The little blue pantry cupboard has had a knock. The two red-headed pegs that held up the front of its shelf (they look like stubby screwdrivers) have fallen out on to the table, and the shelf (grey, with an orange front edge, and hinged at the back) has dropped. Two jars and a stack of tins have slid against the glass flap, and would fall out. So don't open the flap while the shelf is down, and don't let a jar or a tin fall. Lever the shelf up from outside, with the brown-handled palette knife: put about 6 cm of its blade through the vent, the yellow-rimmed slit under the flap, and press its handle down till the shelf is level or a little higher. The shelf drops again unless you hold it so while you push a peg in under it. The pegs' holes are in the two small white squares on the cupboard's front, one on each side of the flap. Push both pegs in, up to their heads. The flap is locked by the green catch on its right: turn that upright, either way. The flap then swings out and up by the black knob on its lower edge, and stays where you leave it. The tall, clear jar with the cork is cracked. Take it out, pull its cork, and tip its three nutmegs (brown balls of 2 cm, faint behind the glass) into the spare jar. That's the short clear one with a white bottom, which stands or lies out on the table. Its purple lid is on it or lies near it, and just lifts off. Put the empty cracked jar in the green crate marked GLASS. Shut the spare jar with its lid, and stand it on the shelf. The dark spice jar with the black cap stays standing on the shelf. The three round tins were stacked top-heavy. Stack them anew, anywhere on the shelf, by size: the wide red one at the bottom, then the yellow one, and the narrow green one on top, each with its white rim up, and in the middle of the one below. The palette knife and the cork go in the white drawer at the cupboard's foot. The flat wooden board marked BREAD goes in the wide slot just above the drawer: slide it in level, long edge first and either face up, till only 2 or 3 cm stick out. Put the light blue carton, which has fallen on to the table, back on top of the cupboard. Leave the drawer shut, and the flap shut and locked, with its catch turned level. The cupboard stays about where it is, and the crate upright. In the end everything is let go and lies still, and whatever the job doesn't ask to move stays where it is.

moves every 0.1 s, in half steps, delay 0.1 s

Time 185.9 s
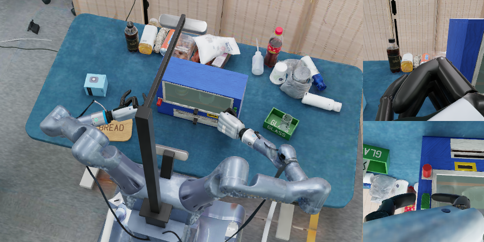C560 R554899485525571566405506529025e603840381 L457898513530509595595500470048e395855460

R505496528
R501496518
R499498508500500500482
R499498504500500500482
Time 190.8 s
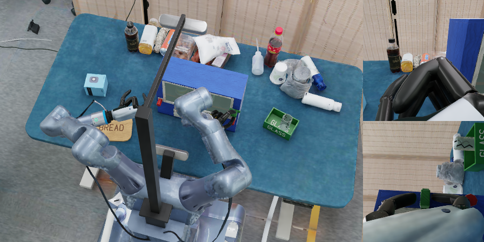C560 R555898489588496547506600498023e514795440 L457898513530509595595500470049e395855460

R498504498
R498504498
R498504498
hold
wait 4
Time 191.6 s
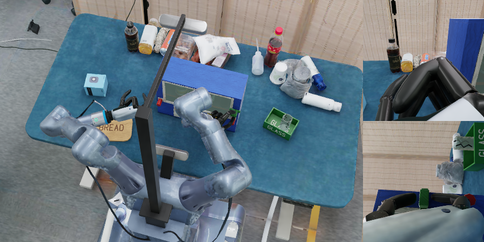C560 R555898489588496548506600498023e513795439 L457898513530509595595500470049e395855459

hold
R494500481 L480508514482486489507
R489500463 L462516527465470478507
R493500463500496510500 L452520535461462475509
R501500471502494520500 L450520536461462475508
R508496486502492522500e527464493 L460512526472472483507
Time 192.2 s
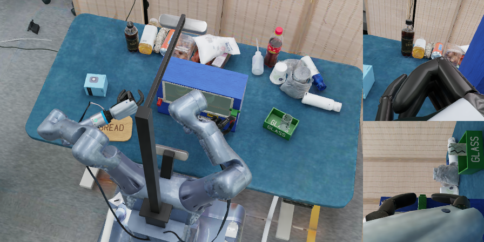C560 R555898481589502546498600500023e513792437 L449902519511531594598478496054e392856456

R506498499500490520500e577464518 L475508517482482489506
R509500504499492518500 L482506513486486490506
R512500500502494520500 L480506514486486492505
R514500497502496522500 L480506512486488492506
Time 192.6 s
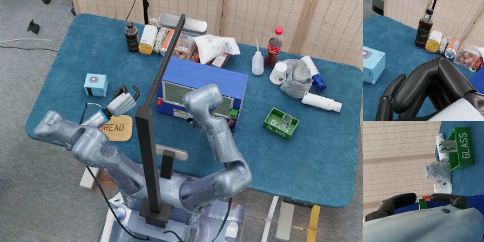C560 R556898480585513551485599500023e524786438 L446904522504540591596472508057e390855454

R514498499504498522500 L480506512486488492505
R516498499505498526500 L478508514484484489507
R520500498503496530500 L475510517481480487506
R524500498504496532500 L473510519479480488507
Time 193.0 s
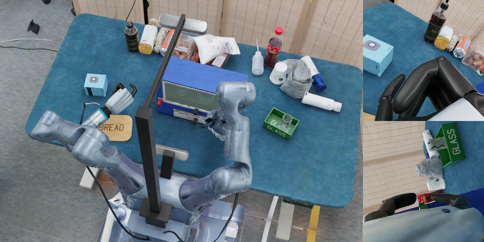C560 R559899480579528554466594501023e552784437 L441905525498552586591466523060e388853453

R524500498504496532500 L473510519479482488506
R526500495504496532500 L471508520479480488507
R528500497504496532500 L473508517479480488506
R528500497504498532500 L473508517479480488507
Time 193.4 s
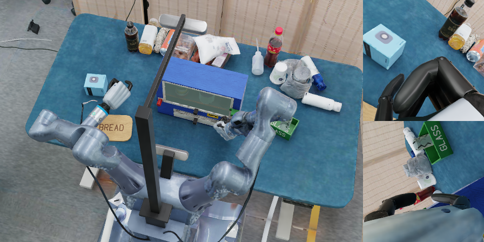C560 R562899479568544559445583500023e578786425 L436907528492564576584463540064e386850453

R530500495504498532500 L473510517479482488506
R530500495504496532500 L473510517479482486507
R531502492502498532500 L473510517479480488506
R527502493502498532500 L473508517479480488507
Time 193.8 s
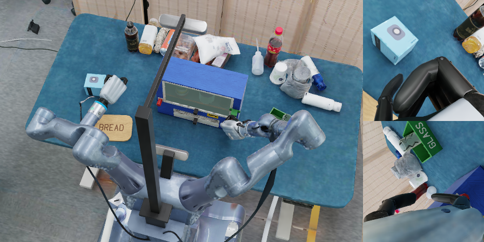C560 R566899479555555562429571500024e594793410 L432909531490575566575462554067e385847453

R523504492502498534500 L473508519479482488506
R515504493500500520500 L464512527472474481509
R505502495499502506500 L457516532463466476508
Re504510491 L453516533461462475510
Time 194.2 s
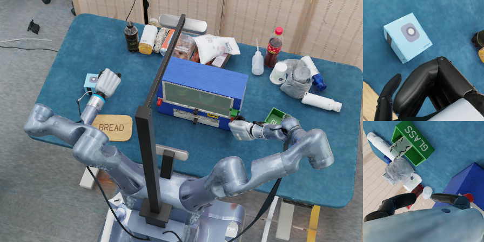C560 R569899478544563564419558499024e601801400 L424913536490589545556467576073e383840455

Re504510491 L453516533460464473508
L453518533458464473509
L452516535459464475508
L454514537460462473510
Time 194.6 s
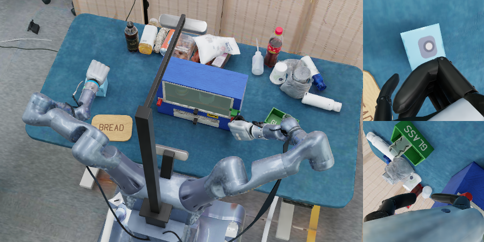C560 R569899478544563564419558499024e601802399 L415917542499598519531482593080e384831459

L454514535460462473508
L475506521477478484505
L495498507493494495500
L504502497
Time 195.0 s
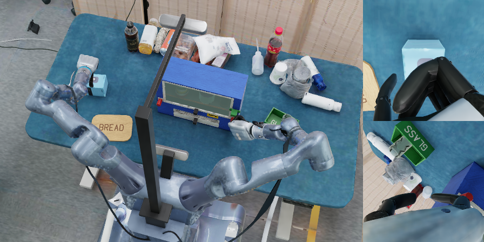C560 R570899478545563564419558500024e601802399 L408919547511599499511500599085e389823465

hold
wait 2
L498518502
L498536502
L502548498
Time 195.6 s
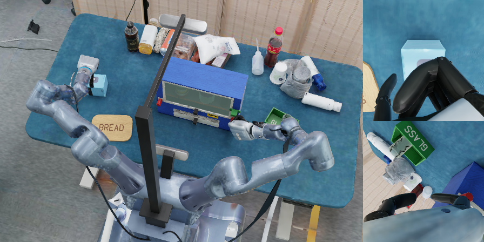C560 R570899478545563564419558500024e601802399 L408921548511599499510500599085e389825465

L504548497
L504534497
L504520497
L500508500502500500460
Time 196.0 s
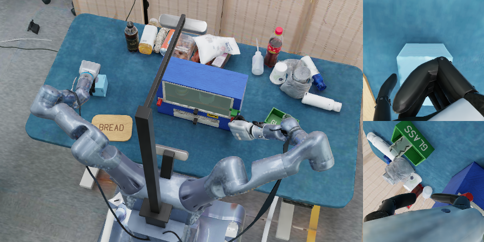C560 R570899478545563564419558500024e601802399 L408929547511599499511500599085e390832465

L500504500502500500460
L500502500500500500478
L500500502500500500485
L500500502500500500485
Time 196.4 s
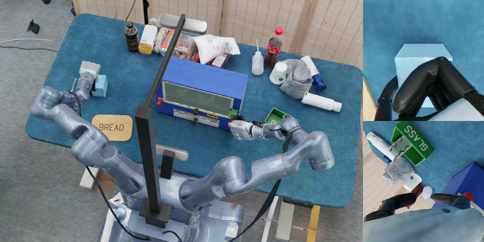C560 R570899478545563564419558500024e601802399 L408929547511599499511500599065e390832465

L500500500500500500485
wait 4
L500474500
L500448500
L520426500
L542420494502502500490
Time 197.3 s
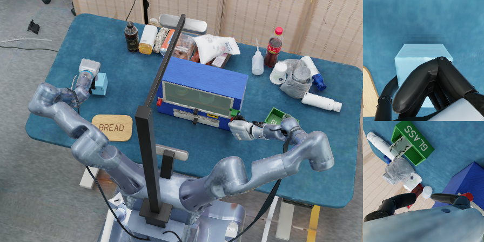C560 R570899478545563564419558500024e601802399 L410921546511599499511500599065e390824466

L569412487500506498490
L575402486
L583396487502504500490
L579394487502506500490
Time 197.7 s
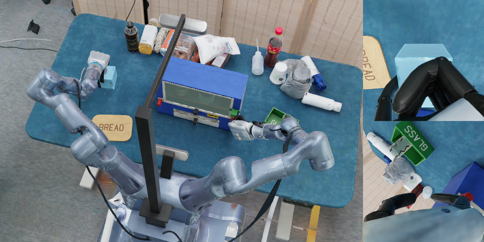C560 R570899478545563564419558500024e601802399 L424905543512599498514501599065e395809467

L575394486
L577392486502504500490
L582396483500506498490
L584400482500506498490
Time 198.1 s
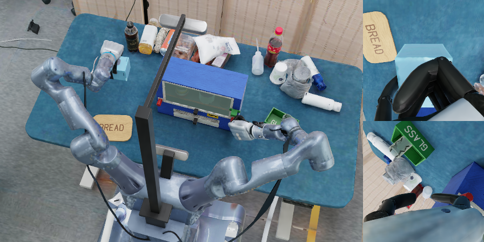C560 R570899478545563564419558500024e601802399 L441882539511599497518501598065e405790465

L594406481
L598412478502504498490
L605422477502506498490
L612428477
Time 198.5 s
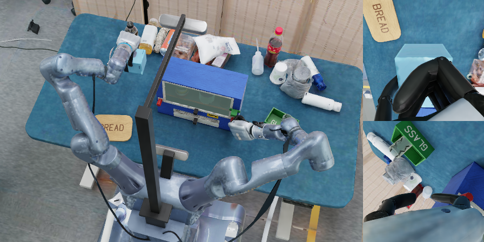C560 R570899478545563564419558500024e601802399 L460865535511599497522501597065e416780462

L621444474502504498490
L626462469500506498490
L626482467500506500490
L628494466500506500490
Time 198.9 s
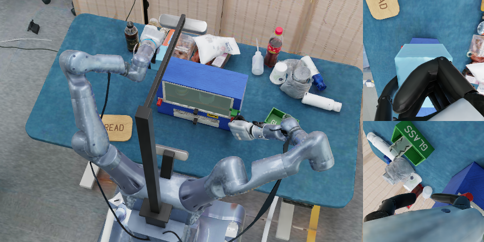C560 R570899478545563564419558500024e601802399 L482856530511599497525500597065e427778463

L600512471
L572520481
L533528492
L514530497
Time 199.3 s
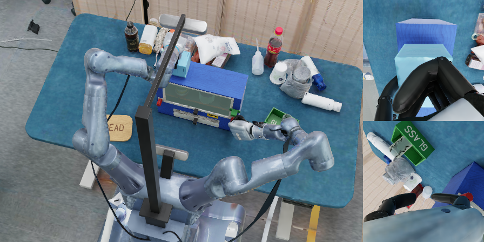C560 R570899478545563564419558500024e601802399 L500859525511599496527501596065e441781467

L498522502
L498514502
L501504504
hold
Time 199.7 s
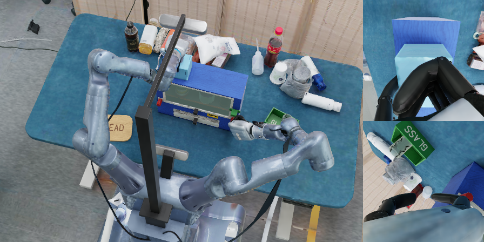C560 R570899478545563564419558500024e601802399 L501863525511599497527500596065e443783468

hold
hold
L500500502502500500529
L500500500502500500529
L498500500500502502517
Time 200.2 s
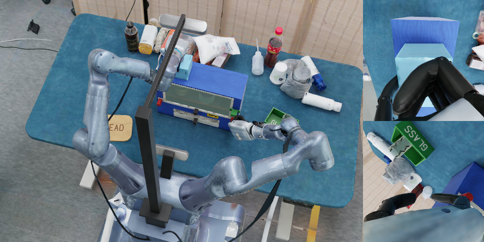C560 R570899478545563564419558500024e601802399 L501863525511599497527499596080e443784468

L500502498500502502506
hold
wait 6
L500476500
L500454500
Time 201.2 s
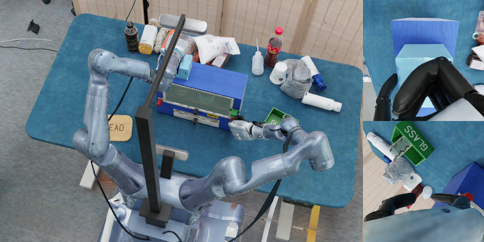C560 R570899478545563564419558500024e601802399 L500862525509600497528500596082e442783468

L480446512496496501500
L457454520493494505500
L425492522490492510500
L407526515486492513500
